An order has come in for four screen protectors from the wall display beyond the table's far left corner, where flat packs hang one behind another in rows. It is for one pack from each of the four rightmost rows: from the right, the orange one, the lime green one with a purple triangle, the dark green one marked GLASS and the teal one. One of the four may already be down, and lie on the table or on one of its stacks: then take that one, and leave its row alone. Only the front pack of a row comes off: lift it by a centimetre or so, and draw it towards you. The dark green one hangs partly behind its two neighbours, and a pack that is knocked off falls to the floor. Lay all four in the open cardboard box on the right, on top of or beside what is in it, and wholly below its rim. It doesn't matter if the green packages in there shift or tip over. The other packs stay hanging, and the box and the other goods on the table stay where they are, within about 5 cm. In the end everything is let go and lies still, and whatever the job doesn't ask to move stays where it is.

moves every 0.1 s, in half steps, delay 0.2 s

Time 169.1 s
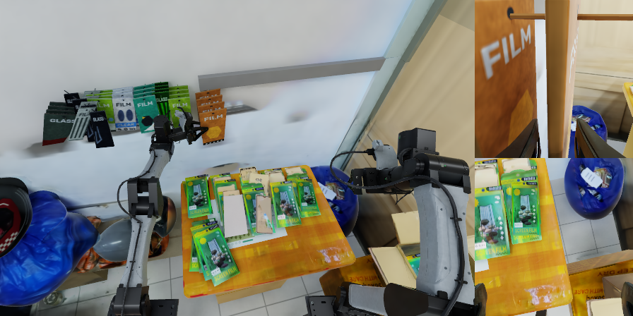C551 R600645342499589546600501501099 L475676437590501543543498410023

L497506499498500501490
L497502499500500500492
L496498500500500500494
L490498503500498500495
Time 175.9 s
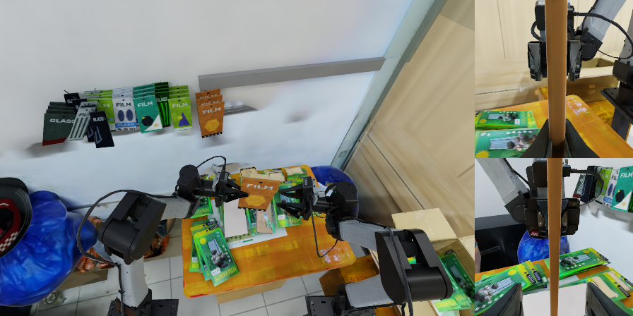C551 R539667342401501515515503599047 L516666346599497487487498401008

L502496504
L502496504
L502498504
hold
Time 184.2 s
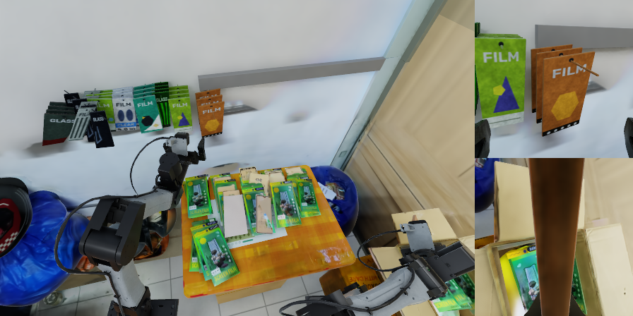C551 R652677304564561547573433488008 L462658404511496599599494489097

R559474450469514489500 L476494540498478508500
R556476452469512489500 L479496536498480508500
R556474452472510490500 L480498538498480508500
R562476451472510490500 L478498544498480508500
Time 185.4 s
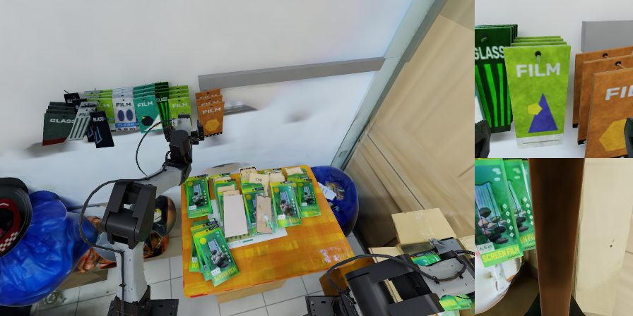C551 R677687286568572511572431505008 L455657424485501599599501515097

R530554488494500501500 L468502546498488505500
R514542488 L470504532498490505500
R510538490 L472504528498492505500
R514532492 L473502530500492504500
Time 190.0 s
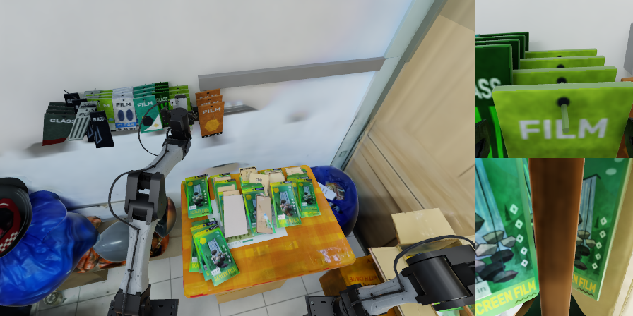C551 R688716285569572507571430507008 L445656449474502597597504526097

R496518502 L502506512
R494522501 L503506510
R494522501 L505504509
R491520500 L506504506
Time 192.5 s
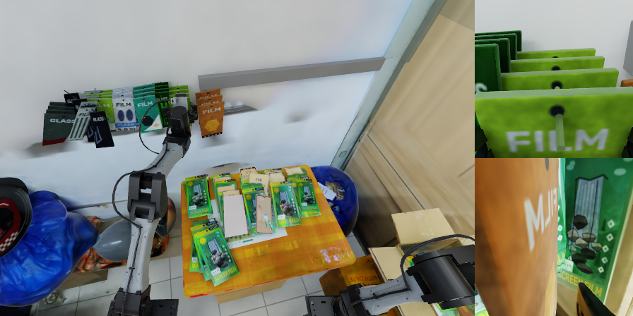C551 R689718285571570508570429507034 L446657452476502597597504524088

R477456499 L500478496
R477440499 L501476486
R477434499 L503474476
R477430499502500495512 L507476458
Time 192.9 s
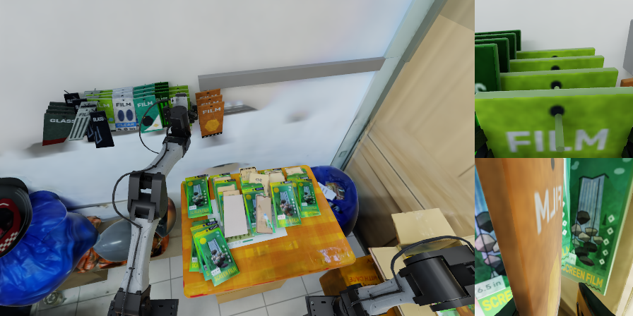C551 R684714284569572507572431507034 L446657452476503597597505524088

R477428499502500495512 L512478442500502500500
R478426501501500493506 L517488430496504500500
R482420500502500492500 L519482424500504500500
R487416505503500489500 L524460417504506498500
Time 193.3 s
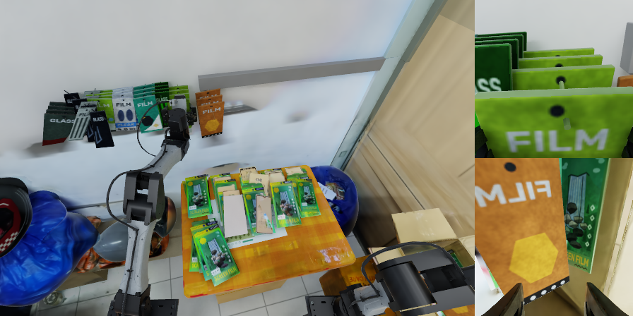C551 R678705283568573507573432508046 L446659446478504597597505522088

R490410507505500488500 L533432412510508497500
R487412514507500487500 L542420414512510498500
R482414517511500487500 L548424415514512497500
R476420527516498487500 L552440420510514497500
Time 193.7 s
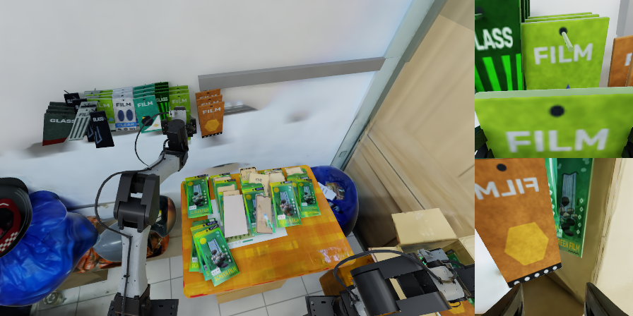C551 R673696282568573507573432507046 L447662435479506598598506520088

R472426537520496487500 L555452421507516496500
R467434549527494488500 L561454424507518496500
R464442556533492489500 L564450425509520495500
R461454562536490492500 L569448429511522494500
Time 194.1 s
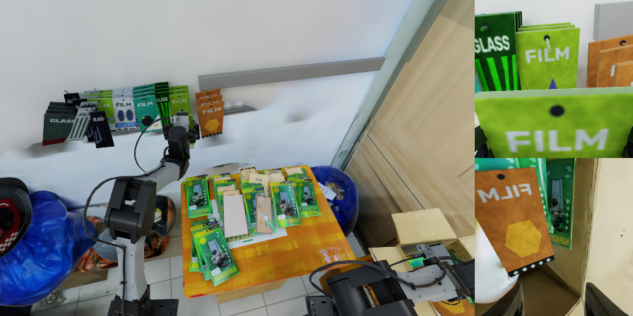C551 R666687285571570511570428504046 L453661425485506599599506514088

R453468566538488495500 L571450433510522493500
R448484569539486502500 L576454439508524494500
R444498569540484506500 L578458442508524494500
R444500569540484508500 L580458446509524491500
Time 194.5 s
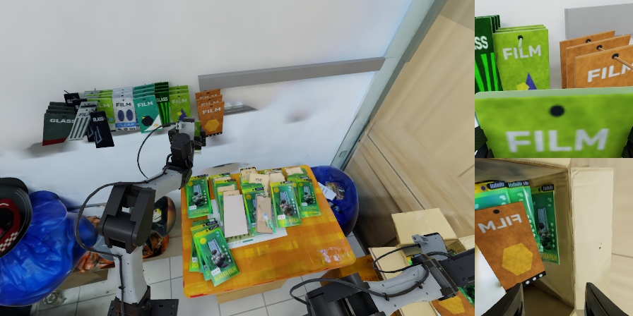C551 R660679293574562525565424495046 L462660417495506600600505504088

R444502569541482510500 L579458449509524491500
R443502567541482512500 L580458450507526492500
R441500568541480512500 L579458453506526490500
R440498566540478515500 L582456454508526489500
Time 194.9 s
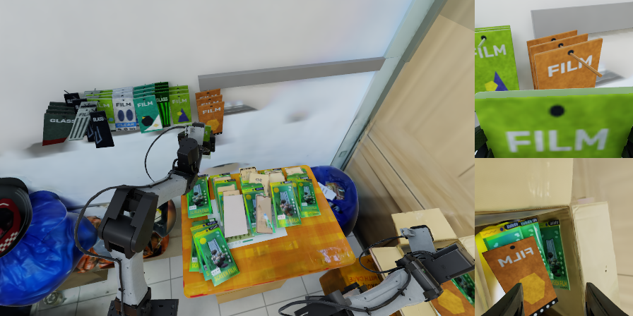C551 R652678302572556542566426487046 L474660413507506600600505493088

R440496566540476515500 L583460456506526490500
R440496566538476516500 L583460456506526490500
R436496566536474517500 L581462457506526490500
R436496563534474518500 L581462457506526490500
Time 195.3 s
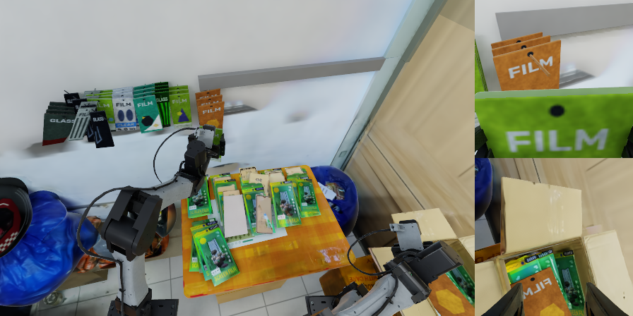C551 R644678311564550558571432482046 L486660409519506598598503481088

R435494562533472519500 L582462458505526488500
R435494560532472522500 L583464460505526488500
R434494558530470522500 L584464462505526488500
R433494556528470523500 L586464465503526489500
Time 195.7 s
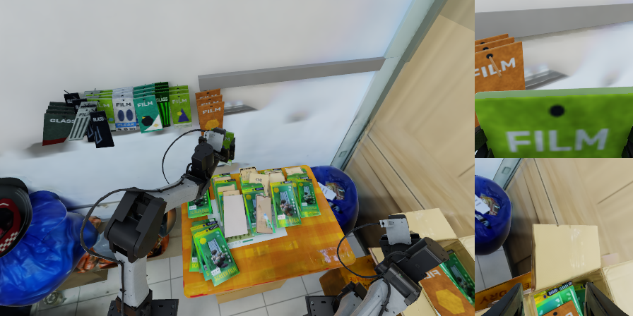C551 R635677320552544573577439482046 L497660405530506595595502469088

R430496556527468524500 L587466467503526489500
R427496555525468525500 L588476469502526490500
R428498552523468526500 L588490469499526494500
R428498552520466528500 L590494470499526494500
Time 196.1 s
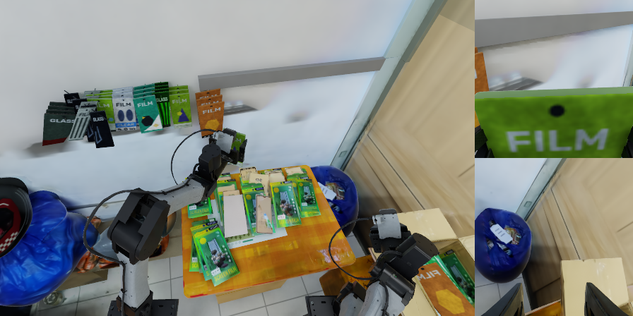C551 R625675329537537585584448487046 L508656401542503591591499458088

R429500549518466529500 L590490468499526494500
R426504549514466531500 L589486466498526492500
R425508547512464532500 L587486467498526492500
R424508545510464531500 L587486467498524492500
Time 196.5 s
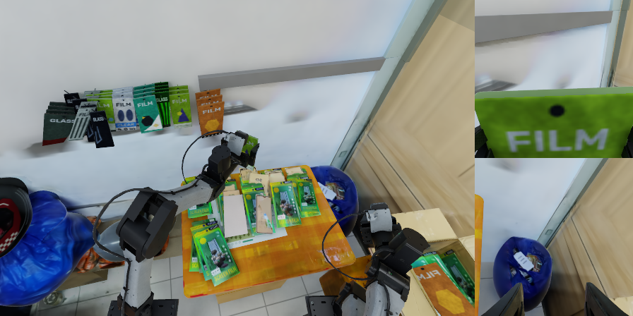C551 R616673337519530594590457496046 L520658398552503585585499448088

R423510543508464532500 L587488467498524492500
R423508543505464531500 L588488465498524492500
R425508542504466532500 L586488465496524493500
R424510541501466531500 L585488464496524493500
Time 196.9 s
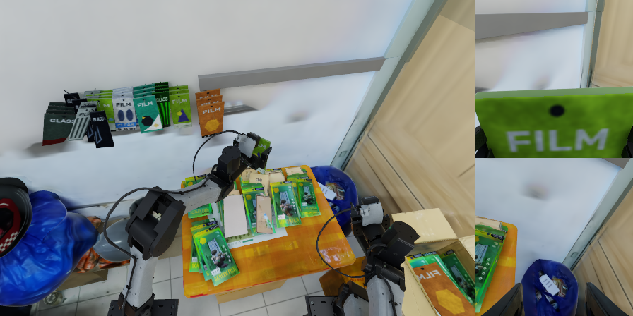C551 R605672345499523597594466509046 L532658395561503579579497439088

R424508541501466531500 L585486464498524492500
R426508540501466531500 L587486463497524495500
R426508540500466530500 L587488463497526495500
R426506540498466530500 L586488461497524495500
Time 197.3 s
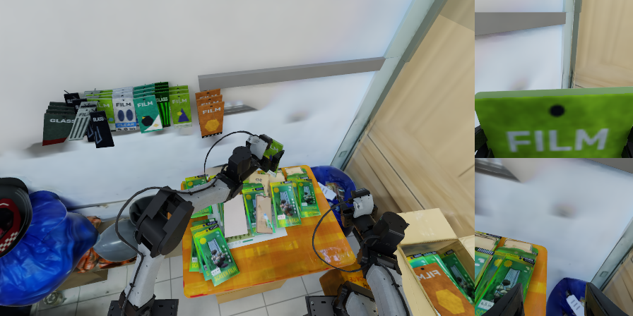C551 R595672353481519596595477523046 L544658392569503572572495431088

R429502540497466529500 L584486462496524493500
R449496527498476522500 L562488467496518493500
R452482530501478520500 L558486469497518495500
R453474532505478518500 L553486472497516495500
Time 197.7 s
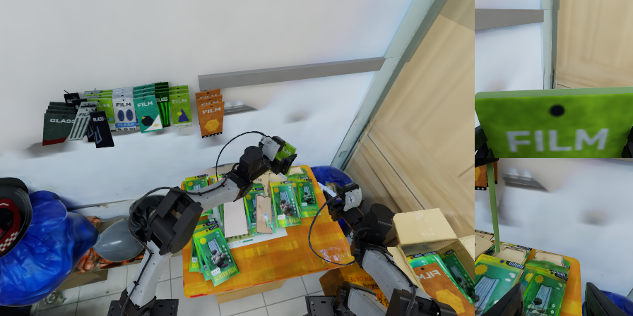C551 R587676358466518592593490536046 L555659389577503564564494424088

R453478534502478517500 L555484471499516494500
R465482523500482513500 L546488471497512495500
R468482521502484512500 L541488471497512495500
R470480520503486510500 L537488476497510495500
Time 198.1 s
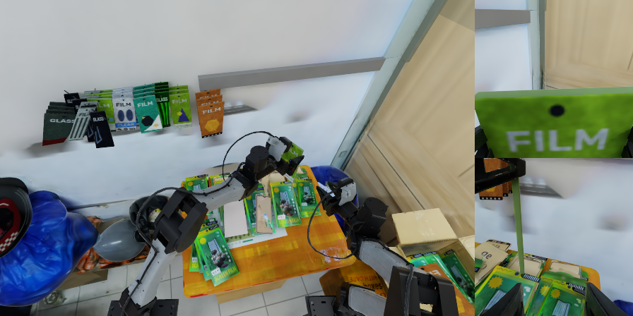C551 R582675362458516589590496543046 L561659388580503560560494420088

R471482522503486510500 L535486477497510495500
R472482520503486510500 L536488474496510497500
R472482520503486510500 L536488474496510497500
R472484520502486508500 L536486474497510495500
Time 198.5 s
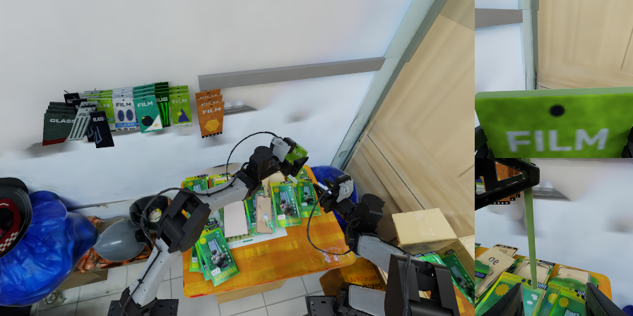C551 R580675365454514588589499546046 L564659387582503557558493419088

R472482520504488507500 L536486474497510495500
R476482515504490507500 L528488476497508495500
R481484510503490505500 L522488477498506496500
R483484507502492504500 L518486479498504496500
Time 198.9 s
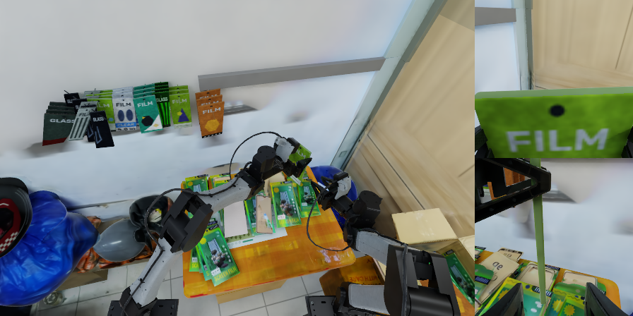C551 R578675367451513587587502549046 L567659386583503555555492417088

R483482507504492503500 L517486482
R485484506504492503500 L517486482498504496500
R485484506504492503500 L517486482498504496500
R487488505504494503500 L514488484
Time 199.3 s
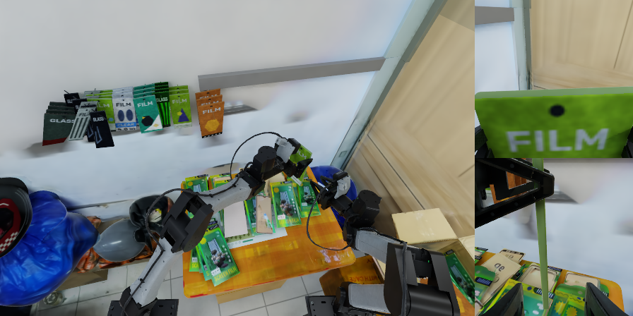C551 R577674367450512586587502550046 L567659386584503555555492417088

R490492503 L508492489
R496496502 L501494497
L498494501
L498494501
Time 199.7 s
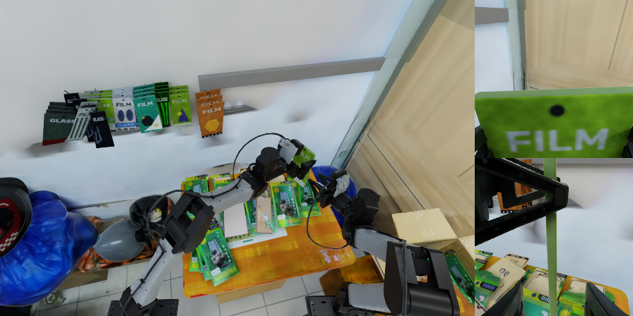C551 R576673368448510585585503552046 L569658383585503553553491416088

L498494501
L498494501
L498496501
L498496501
L498496501
L498496501
L498496501
L498496501
L498496501
L498496501
L498496501
L498496501
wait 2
L498496501
R491502514
R483504527 L498496501
R474508541
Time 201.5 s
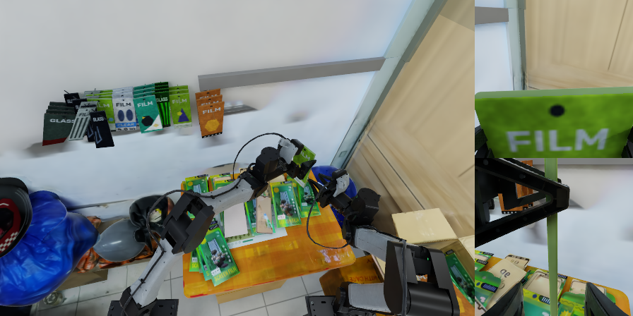C551 R575673369448510585585502552046 L569658383585503553553491416088

R474508548
R476508549497506499500
R480506547497508499500
R487506534498508501495
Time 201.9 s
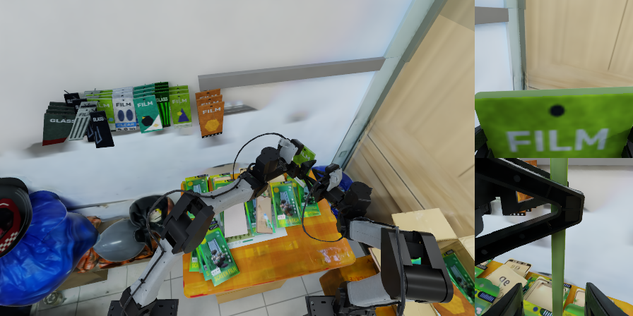C551 R570674376445510583584502555046 L569658383585503553553491416088

R493506524498506501495
R499506514498506501490
R499502507498504501490
R500502504498504501490
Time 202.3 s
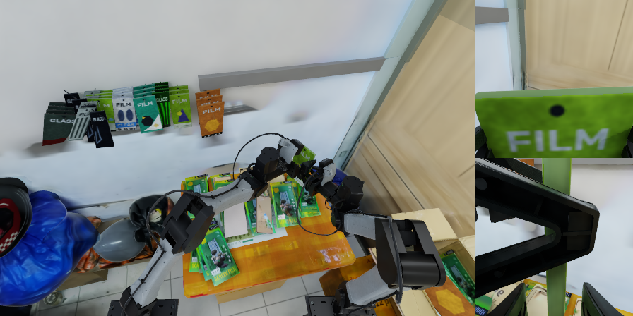C551 R568674380446510584584502554038 L569658383585503553553491416088

R499502503498504501490
R499504503498504501490
R499504503498504501490
R501504502498502501490
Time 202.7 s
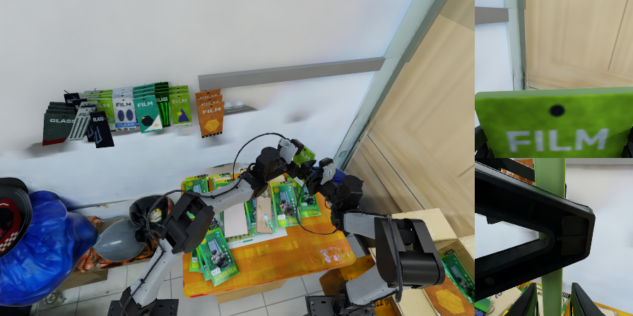C551 R568674380447510584585502553022 L569658383585503553553491416088

R500502500500502500491
R500502500499500498493
R499502498499500498495
R502502499500500500495
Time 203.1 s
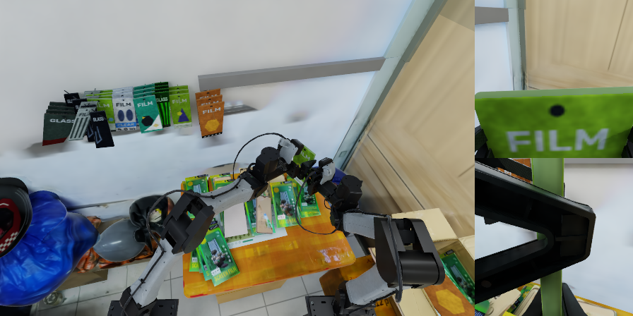C551 R568674381448510585585502552008 L569658383585503553553491416088

R502502499500500500495
R502502499500500500495
R502502499500500500505 L499498498500500500514
L500498500500500500511
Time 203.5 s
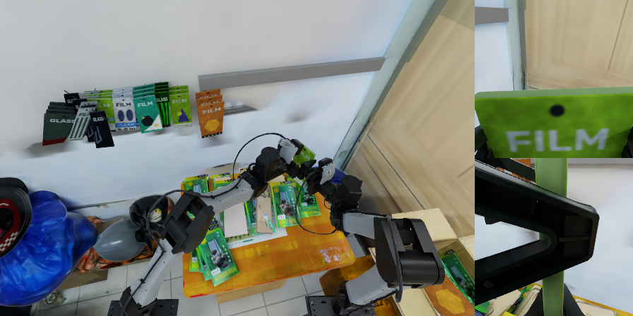C551 R568674381448510585585502552008 L569658383585503553553491416088

L500498500500500500507
hold
hold
hold
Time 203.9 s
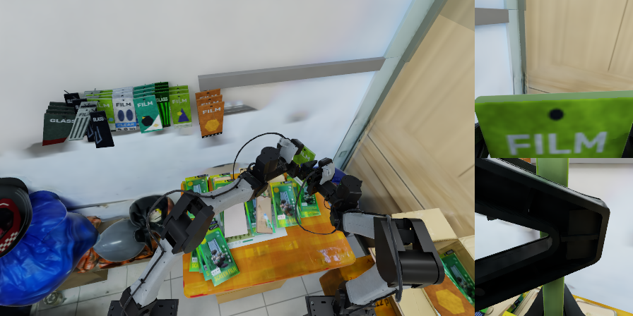C551 R568674381448511585585502552008 L569658383585502553553491416097

R509500504 L489502492
R519500510 L479502486
R539498509501502497500 L460504476
R557490508502504495500 L446508467
R557484488503508489500 L437516470496498502500
R549478469507510483500 L429520481
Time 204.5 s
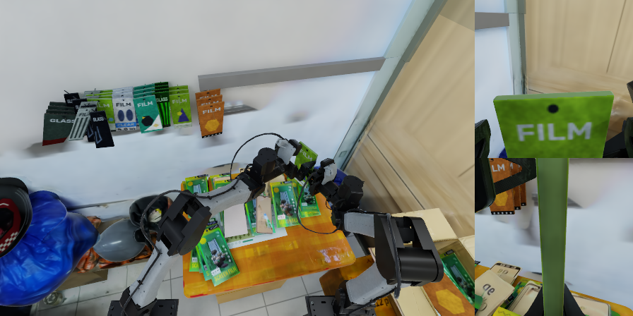C551 R574677382451513586587504549008 L565655379585501553553491416097

R543470452509510479500 L423524496497492504500
R544476442508514477500 L421526501498490505500
R548486441506516477500 L424524507498488505500
R550490441503518476500 L424522511498486505500
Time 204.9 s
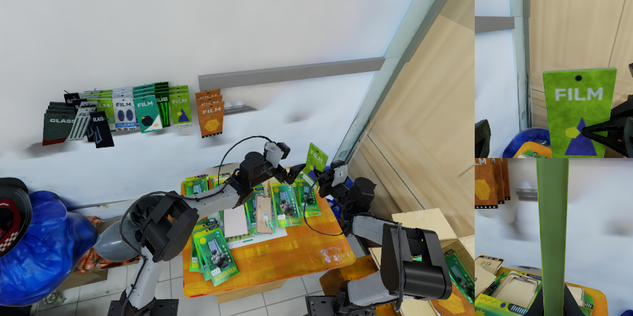C551 R582675376458516589590498543008 L554654377583500556555491417097

R552488445502520474500 L423520516498484505500
R552488445502520474500 L421522517498482505500
R552490445504522473500 L421522517501482506500
R554492444502522474500 L419524518501480506500
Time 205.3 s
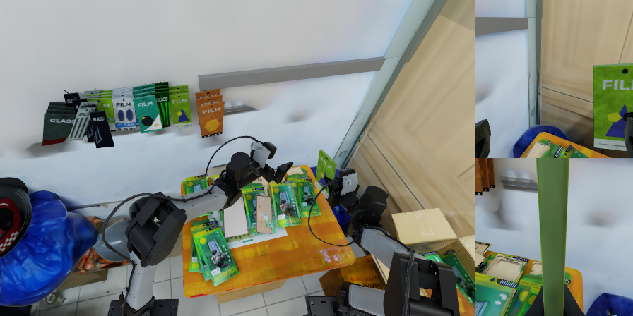C551 R590674368469521593594490534008 L543653378580500560560491421097

R554496444499522473500 L418526521499480507500
R554494444498522474500 L418526521500478509500
R552494445498522474500 L417524519500478509500
R552496445498524474500 L417524519500478509500
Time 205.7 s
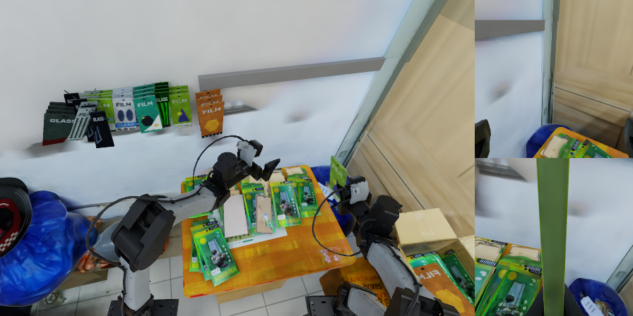C551 R598673359483526595595480523008 L531652380574500567567492426097

R550498446496524475500 L417524519502478508500
R552500445493524474500 L417524519502478508500
R554500444491524475500 L418528517499478507500
R552498445490524473500 L418528517498478508500
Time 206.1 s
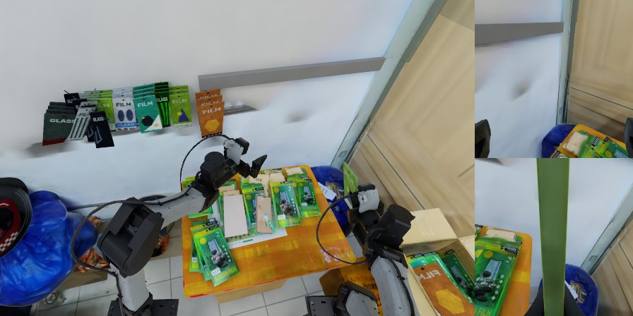C551 R607672350498530595595471511008 L519651383568499573573494432097

R553494447490524473500 L418528517498476508500
R554488448490524473500 L416528517500476509500
R554482448490524473500 L416530517498476510500
R555474450491524471500 L416530517498476510500
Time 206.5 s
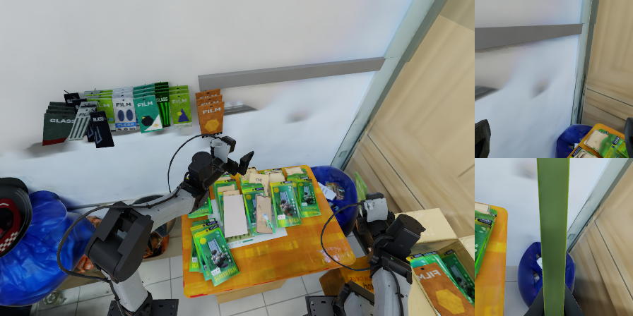C551 R616675341515538591593464500008 L508650385560499580580494440097

R555468450491524471500 L416530517498476508500
R555470450488524473500 L417530515496476509500
R555472450486524474500 L417532515496476509500
R557470449485522472500 L417532515496476509500
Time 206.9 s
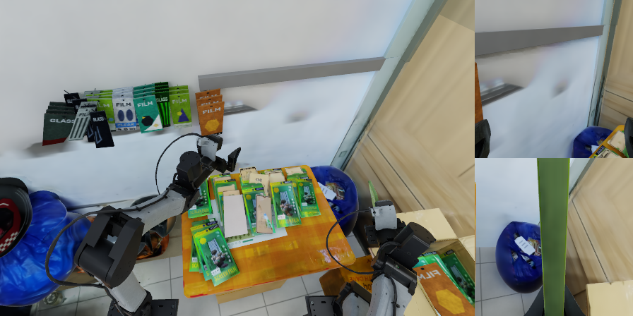C551 R624675332531543585589455490008 L496649388552499586586496448097

R556472447483522473500 L417536515496476509500
R555474446481522474500 L417538515494476510500
R553476447481520476500 L417536515494476510500
R553478447477520478500 L416534513494476510500
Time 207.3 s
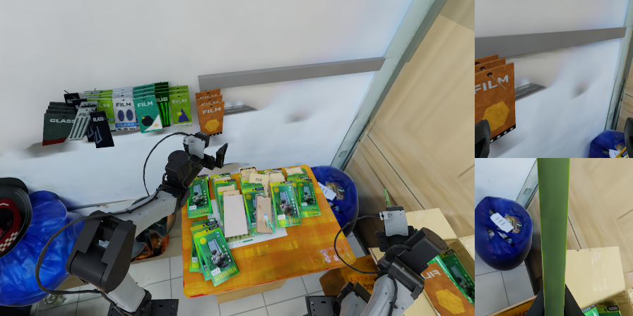C551 R633674323546547575582446483008 L484648390542498591591497458097

R552482449475520479500 L416536513494476510500
R554486448474518482500 L416540513493476508500
R555486446471518484500 L418540512491476509500
R555486446470518486500 L418538512491476509500
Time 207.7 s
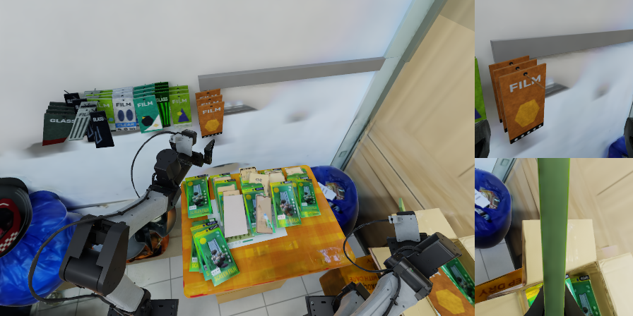C551 R642674315559551562576438480008 L472647392532497595595499468097

R554486448470514486500 L418536512493476508500
R553488447470514486500 L417536510493474508500
R553490447467512488500 L418538512491474509500
R553488447468510490500 L417538510491474509500
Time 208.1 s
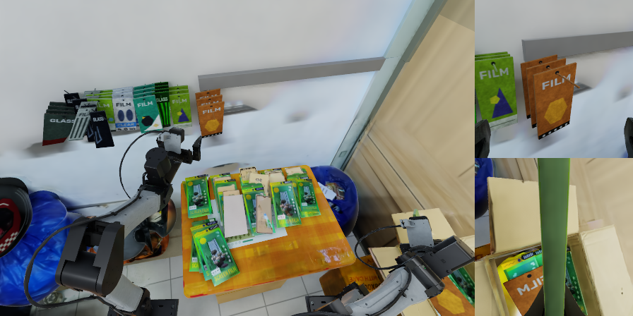C551 R651674306567558548571432482008 L460646395522497598598500478097

R555488446466510491500 L416536513491476509500
R553488447467508493500 L417532515492476506500
R551490448465506494500 L419530518492476506500
R553490447466506496500 L422528524492476506500
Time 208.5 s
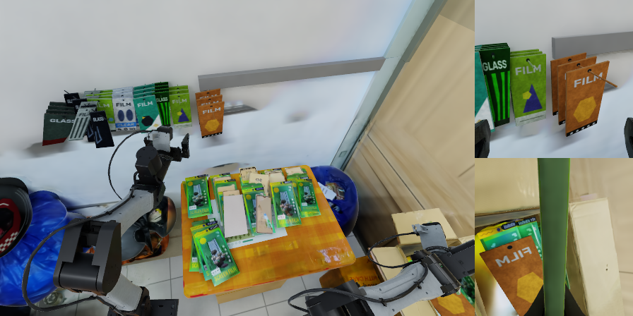C551 R660675298570563533570429488008 L448647397511499599599501489097

R552498449467506497500 L423524534495476507500
R552500449469504496500 L425526542495476507500
R553508456471502497500 L427540550490476507500
R555512459475502495500 L429548554488478507500
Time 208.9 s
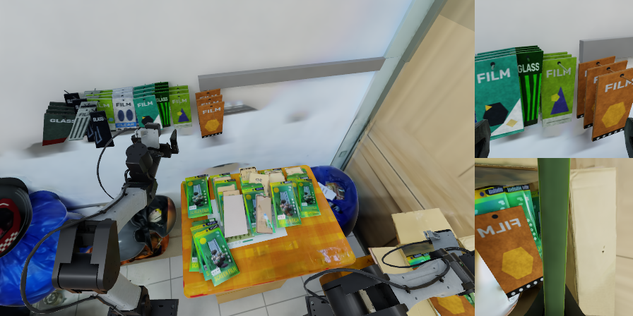C551 R668679290569570519572430497008 L437644400500497600600502500097

R550522466478500496500 L432546559489478506500
R546528471480500497500 L434546563489478506500
R541538478486498499500 L440548566488480504500
R534550482489498501500 L443550567488482504500
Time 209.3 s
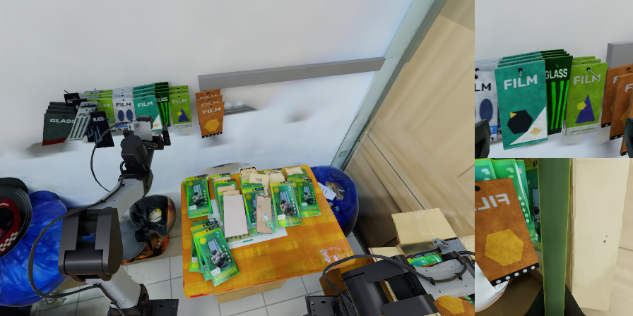C551 R677684285570571511571430503008 L428643407491497600600503509097

R523562488490498503500 L447550571488482504500
R514576492492498506500 L451552574488484504500
R511574494494500506500 L456554571488484504500
R508566494497500506500 L461556564488486504500
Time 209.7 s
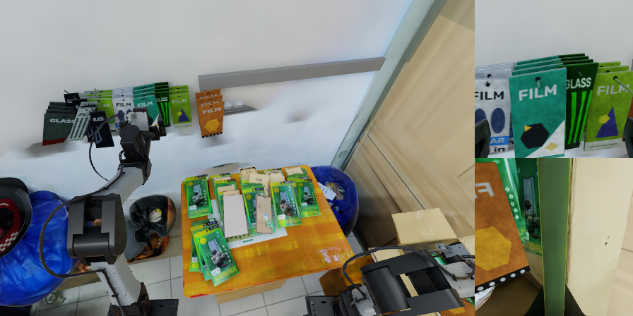C551 R684691284571570509569428506008 L422643418485497599599504515097

R503554494497500506500 L467558554488488504500
R497538495 L472558537488490504500
R497532495 L475560534488490504500
R499528494 L475558534488490502500
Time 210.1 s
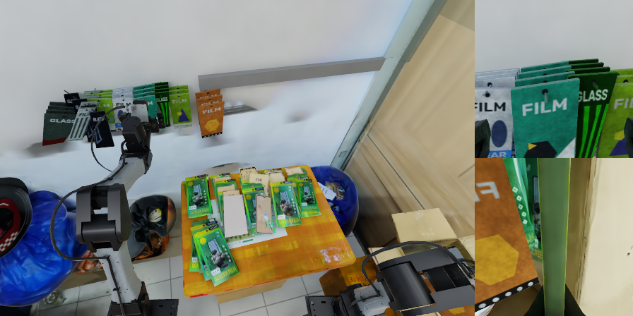C551 R687699284570571508571429506008 L419642425482496598598504518097

R497532495 L476560536486492503500
R494532494 L477564533486492503500
R494530494 L478562532488492504500
R496528493 L478564532488492504500
